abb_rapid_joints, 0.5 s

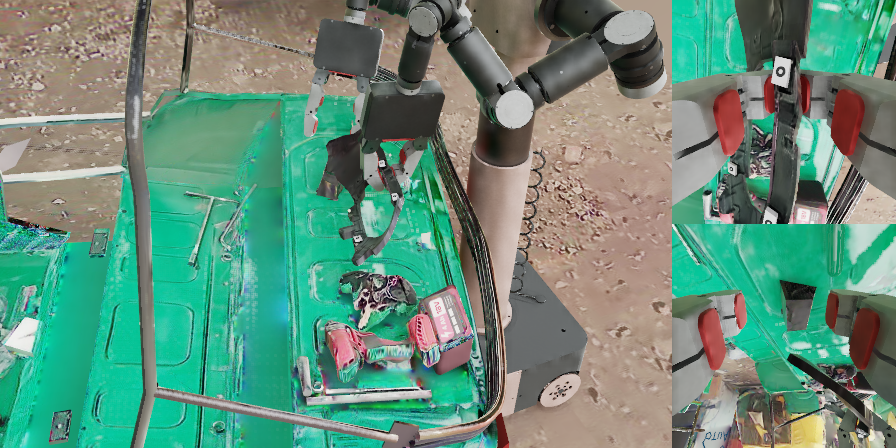R joints -58 112 -149 102 8 -104 13, 463 -15 87, 35 40 -85, -80 59 -6, 91. L joints -154 -94 123 -83 -44 125 46, 461 264 150, 9 -17 -98, -98 17 -12, 8. Camera 1106 1626 1344, -28 -70 -65, -93 37 0
T_ROB_R: MoveAbsJ [-58.3,112.2,-148.7,101.5,7.9,-104.4,13.1], vmax, fine, tool0;
T_ROB_R: g_MoveTo 91.4;
T_ROB_L: MoveAbsJ [-154.3,-93.7,122.7,-83.0,-44.0,124.8,46.1], vmax, fine, tool0;
T_ROB_L: g_MoveTo 7.7;

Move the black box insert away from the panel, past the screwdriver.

T_ROB_R: MoveAbsJ [-55.5,115.8,-150.7,90.3,8.2,-97.1,15.8], vmax, fine, tool0;
T_ROB_R: g_MoveTo 94.8;
T_ROB_L: MoveAbsJ [-155.5,-92.2,121.8,-80.7,-44.1,123.4,48.4], vmax, fine, tool0;
